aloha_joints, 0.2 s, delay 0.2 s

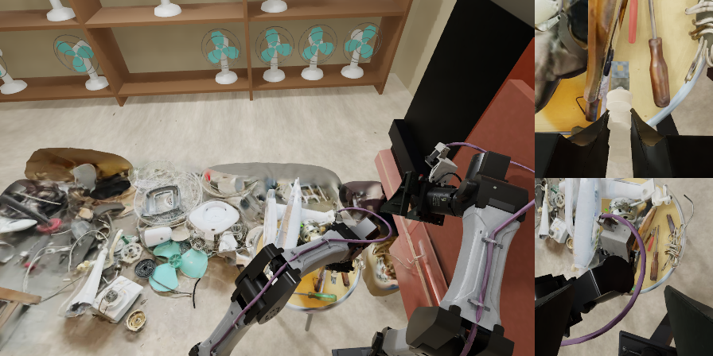R joints -32 81 100 -80 -41 -12, 279 -281 910, 66 36 -66, 2 -88 -47, 85. L joints -59 128 104 -51 -15 -43, 259 -162 635, 35 -8 -93, -24 -97 -1, 16. Camera -100 59 1482, 67 -3 -74, -6 -100 -2
[-1.027, 2.231, 1.819, -0.896, -0.257, -0.750, 0.19, -0.565, 1.421, 1.739, -1.389, -0.721, -0.213, 0.98]

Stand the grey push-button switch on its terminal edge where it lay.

[-1.023, 2.256, 1.759, -0.841, -0.238, -0.750, 0.00, -0.570, 1.413, 1.742, -1.385, -0.717, -0.223, 0.98]
